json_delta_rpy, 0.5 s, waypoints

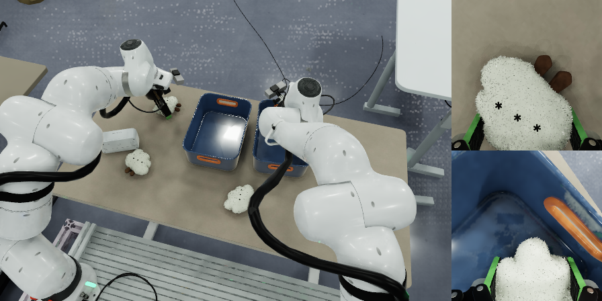R 712 -133 26, 34 15 -93, 75 -64 17, 77. L 678 347 4, 12 -12 -99, -68 -73 1, 89. Camera -109 -130 1016, 54 15 -83, 27 -96 0

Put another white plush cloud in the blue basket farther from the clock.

{"right": {"position": {"x": 0.0, "y": 0.0, "z": 10.0}, "rotation": {"roll": 0.0, "pitch": 0.0, "yaw": 0.1}, "grip": 1.00}, "left": {"position": {"x": 1.5, "y": 0.0, "z": -0.7}, "rotation": {"roll": 0.1, "pitch": 0.0, "yaw": 0.0}, "grip": 0.52}}
